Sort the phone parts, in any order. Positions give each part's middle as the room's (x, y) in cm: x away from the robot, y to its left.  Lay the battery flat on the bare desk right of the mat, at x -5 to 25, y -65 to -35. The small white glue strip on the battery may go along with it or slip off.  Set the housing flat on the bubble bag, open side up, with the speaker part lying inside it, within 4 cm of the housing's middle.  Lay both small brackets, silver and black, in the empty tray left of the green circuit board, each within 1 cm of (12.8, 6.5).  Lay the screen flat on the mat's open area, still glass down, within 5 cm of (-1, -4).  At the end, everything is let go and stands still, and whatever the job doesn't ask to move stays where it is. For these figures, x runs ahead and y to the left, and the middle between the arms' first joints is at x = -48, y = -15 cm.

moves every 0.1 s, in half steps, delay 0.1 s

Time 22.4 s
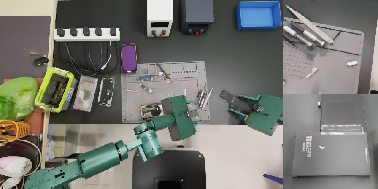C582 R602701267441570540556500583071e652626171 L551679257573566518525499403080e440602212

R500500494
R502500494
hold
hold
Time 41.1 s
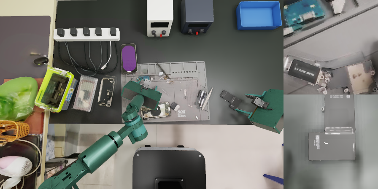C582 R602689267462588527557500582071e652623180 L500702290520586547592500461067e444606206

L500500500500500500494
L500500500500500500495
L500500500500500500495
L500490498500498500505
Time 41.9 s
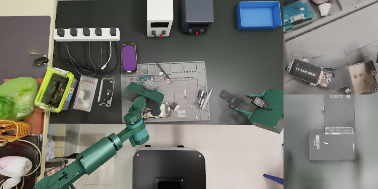C582 R602689267462588527557500582071e652623180 L503699288520586547593499463063e441607206

L507488480500492500500
L507492478500492502500
L507494478500490500500
L507498478500490500500
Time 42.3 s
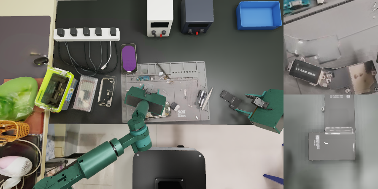C582 R602689267462588527557500582071e652623180 L503697283516586548595499470063e440608205

L509500476498490500500
L509500476498490500500
L509500476500490500500
L509500476500490500500
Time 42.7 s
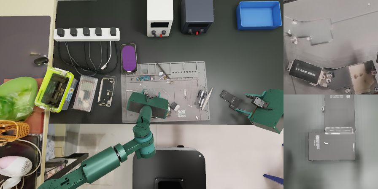C582 R602689267462588527557500582071e652623180 L504697279512587548598499478063e441609203

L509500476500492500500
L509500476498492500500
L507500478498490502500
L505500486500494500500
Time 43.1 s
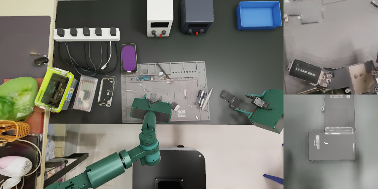C582 R602689267462588527557500582071e652623180 L506697274508587548599499485063e443611201

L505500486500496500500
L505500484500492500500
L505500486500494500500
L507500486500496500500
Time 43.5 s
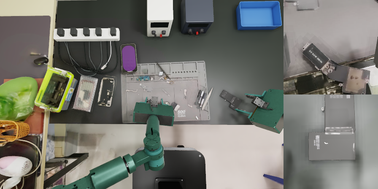C582 R602689267462588527557500582071e652623180 L507697270506587549599499490059e445611199

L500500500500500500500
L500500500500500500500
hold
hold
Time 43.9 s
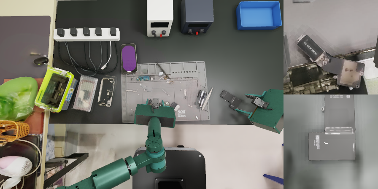C582 R602689267462588527557500582071e652623180 L508697269505587549600499491059e446612198

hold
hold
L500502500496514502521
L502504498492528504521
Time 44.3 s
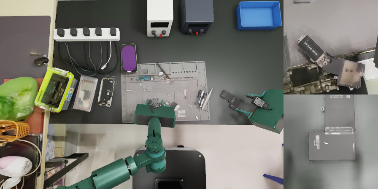C582 R602689267462588527557500582071e652623180 L508697268506588548599499488063e445611199

L500504500492532504512
L500502500492532504500
L500504498492530504500
L500504500492530504500
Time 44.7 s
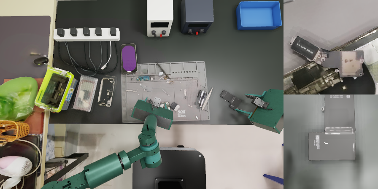C582 R602689267462588527557500582071e652623180 L509698268514591540593501465080e441610202

L500504500490532503500
L502502500490532503500
L502502498492530504500
L502502498492530504500
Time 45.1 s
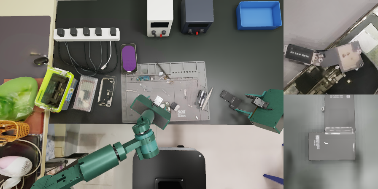C582 R602689267462588527557500582071e652623180 L510698267520594529581500442080e440606207

L500504500494520504500
L502506500496510502500
L502508500498508500500
L502506500498506500500
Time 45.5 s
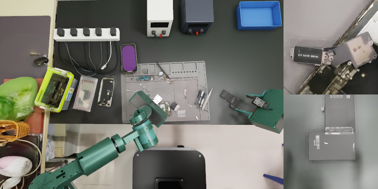C582 R602689267462588527557500582071e652623180 L508700268521595522573500431080e441604209

hold
hold
hold
hold
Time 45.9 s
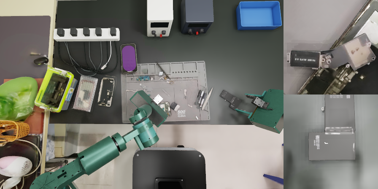C582 R602689267462588527557500582071e652623180 L509700268522595521571499430080e442604209

L500506498
L500510498
L500510500
L500508500
L500506498
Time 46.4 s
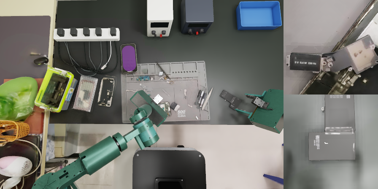C582 R602689267462588527557500582071e652623180 L509702268522595521571499430080e443604209

L500504498
L500502500500500500475
L500500500500500500475
L500500500500500500484
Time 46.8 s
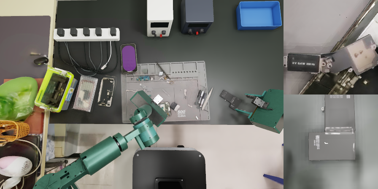C582 R602689267462588527557500582071e652623180 L509702268522595521571499430068e443604209

L500500500500500500491
L500500500500500500491
L500500500500500500491
L502492498500498500490
L502484496500494500490
L502488494500482500490
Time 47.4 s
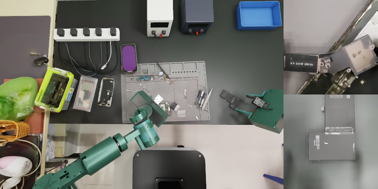C582 R602689267462588527557500582071e652623180 L510701267522595522572499431065e443604209

L505496490500470500490
L502500492500482500490
L502500492500486500490
L505500490500478500490
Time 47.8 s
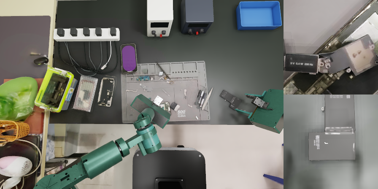C582 R602689267462588527557500582071e652623180 L509700266518595525583499444065e443605207

L505500488500482500490
L505500490500482500490
L504500492500482500490
L504500492500484500490
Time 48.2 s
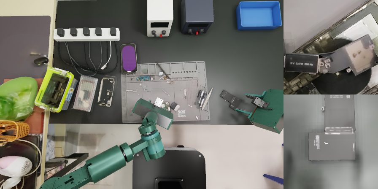C582 R602689267462588527557500582071e652623180 L510700264514595527590499457065e445606206

L502500492500486500490
L504500492500486500490
L504500492500484500490
L504500492500484500490
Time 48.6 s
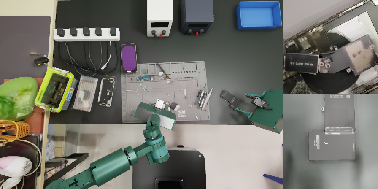C582 R602689267462588527557500582071e652623180 L511700262511595528595499468065e447607204

L502500492500484502490
L504500492500484500490
L504500492502484500490
L502500492500484500490
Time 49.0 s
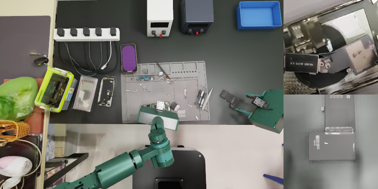C582 R602689267462588527557500582071e652623180 L512700261507595530598499480065e450607202

L504500492500484500490
L502500496500492500490
L502498498e500496506
L500500500
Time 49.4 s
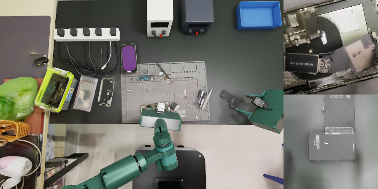C582 R602689267462588527557500582071e652623180 L513700259504595530599499488065e453607201

hold
hold
hold
L500502502
L498504504
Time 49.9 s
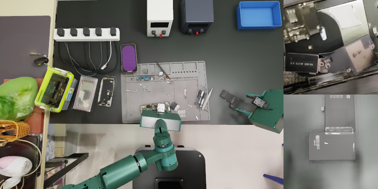C582 R602689267462588527557500582071e652623180 L513701258504595530599499488065e453607201

L498502504
L498504502
L498504504
L498504502
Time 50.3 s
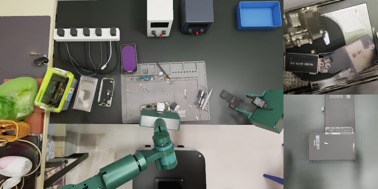C582 R602689267462588527557500582071e652623180 L512701259504595530599499489065e453607201

hold
L500502500500500500516
L500502502500500500516
L500500500500500500509
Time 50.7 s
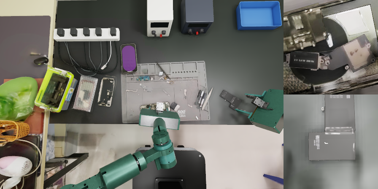C582 R602689267462588527557500582071e652623180 L512702260504595530599499489075e453607201

hold
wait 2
L500490500
L500480500
L500488502
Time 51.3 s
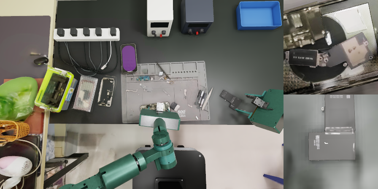C582 R602689267462588527557500582071e652623180 L512700259505595530599499488080e452607202

Le497492510
Le498494508
hold
hold
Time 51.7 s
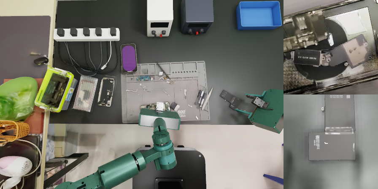C582 R602689267462588527557500582071e652623180 L512699260504595530599500489080e451606203

hold
L474500499498490500500e480504505
L420500494496472500500e433508517
L382496492494462502500e399508523
L396496493496470502500e415504516
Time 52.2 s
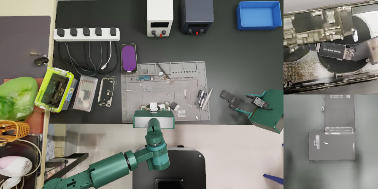C582 R602689267462588527557500582071e652623180 L502698259501596528600498503080e444607205

L454498496500488500500e460502506
L490500499
hold
hold
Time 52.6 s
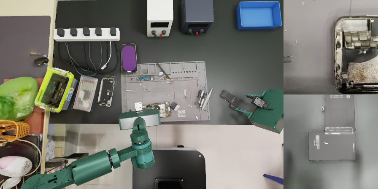C582 R602689267462588527557500582071e652623180 L491698259497596527599500513080e434607207

hold
L502504498500500500460
L502506496500500500460
L504506496500498500460
L502508496498498500460
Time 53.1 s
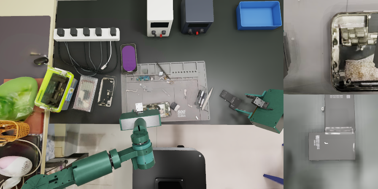C582 R602689267462588527557500582071e652623180 L491699258497596527599499513053e434607207

L502506496498500500471
L500506498500500500482
L500506500500500500493
L500508500
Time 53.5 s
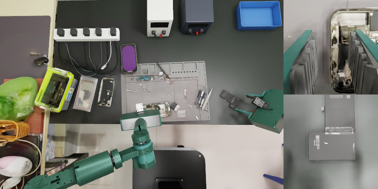C582 R602689267462588527557500582071e652623180 L492700258497596527599499514021e435608206

L502508498
L500506498
hold
hold
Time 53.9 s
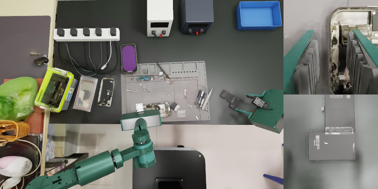C582 R602689267462588527557500582071e652623180 L492701258497596527599499514019e435608206

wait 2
L500502498
L498506496
L498506496
L498504498
L498504498
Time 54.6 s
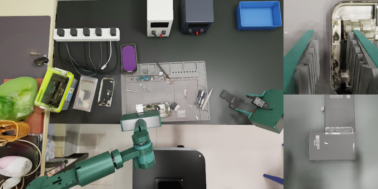C582 R602689267462588527557500582071e652623180 L492702257497596526599499513019e435608205

hold
L500502500500500500481
L500500500500500500481
L502500500500500500491
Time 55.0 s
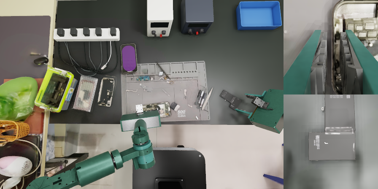C582 R602689267462588527557500582071e652623180 L491703257497596526599500513006e435609205

hold
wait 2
L500490500
L500480500
L500478500
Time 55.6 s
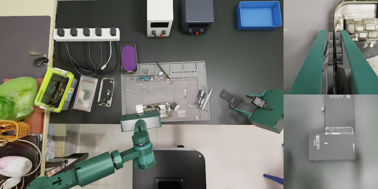C582 R602689267462588527557500582071e652623180 L492702256497597526599500513003e435608205

L500478502
L498478502
L500476500
L500486500
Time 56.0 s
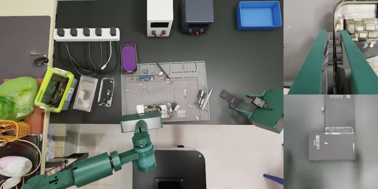C582 R602689267462588527557500582071e652623180 L493697256497597526599499513003e434608207

hold
hold
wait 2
L482502507500490500498e492502498
L433506521498466500498e470506494
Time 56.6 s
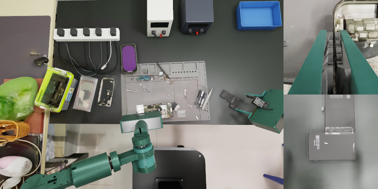C582 R602689267462588527557500582071e652623180 L492696256497597526599499514002e432608207

L370508531496438498498e442510491
L318510534496418498498e419512486
L286508527498408502498e409508481
L279502514500406504498e411504477
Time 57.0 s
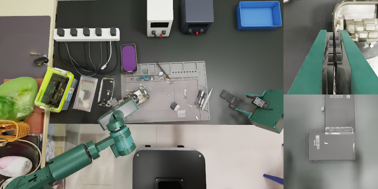C582 R602689267462588527557500582071e652623180 L462697263487597519579498561002e420609205

L296496501502414504498e419502476
L336492491502432504498e435500479
L400494491500460504498e461498486
L464498496500486502498e486498495
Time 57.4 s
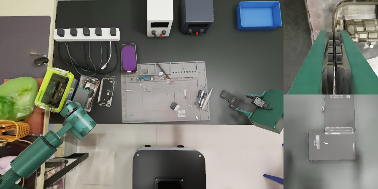C582 R602689267462588527557500582071e652623180 L421696263474596508532501595002e404610200

L496500500
hold
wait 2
L500510498
L500518500
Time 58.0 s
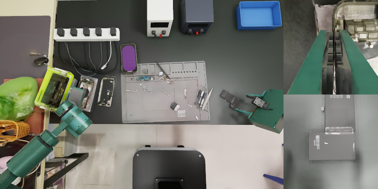C582 R602689267462588527557500582071e652623180 L418696263474596507528500596003e403609200

L500512500
L500510500
L500514500
L502510500
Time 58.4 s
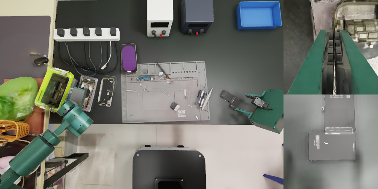C582 R602689267462588527557500582071e652623180 L419699264474596507528500596003e404610200

L500506500
L500506500
L500506500
hold
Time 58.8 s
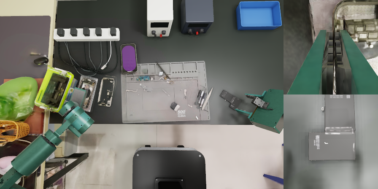C582 R602689267462588527557500582071e652623180 L419701264474596507528500596003e404610200

L500502500
hold
L500500500500500500514
L500500500500500500512
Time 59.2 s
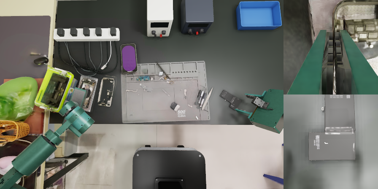C582 R602689267462588527557500582071e652623180 L419701264474596507528500596005e405610200

L500502498500500500506
hold
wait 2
L500490500
L500482500
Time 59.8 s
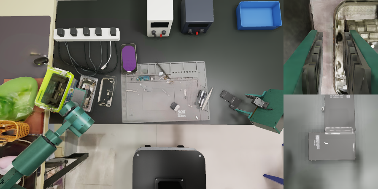C582 R602689267462588527557500582071e652623180 L419701263474596507528500596015e405610200

L500480500500500500516
L500482500500500500516
L500482500500500500507
L500480500
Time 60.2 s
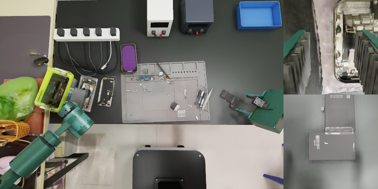C582 R602689267462588527557500582071e652623180 L420698263474596507529500596030e403610200

L500488500
hold
hold
hold
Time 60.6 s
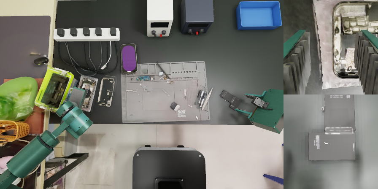C582 R602689267462588527557500582071e651623180 L420695263474596508529500596030e403609200

R490506503498500500500e490498507
R462518508494502498500e463496520
R423528510490504495500e428492536
R387532508488500495500e401482547
R360524503488494491500e383468554
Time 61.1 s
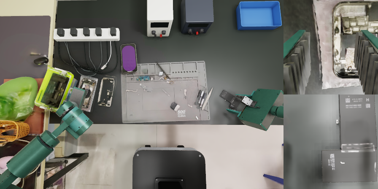C582 R592695267465591521559504581071e642621185 L420695263474596508529500596030e403609200

R348510496491490487500e377456556
R346494488495484488500e381446550
R367482485499482486500e396444539
R397476487501482488500e418450528
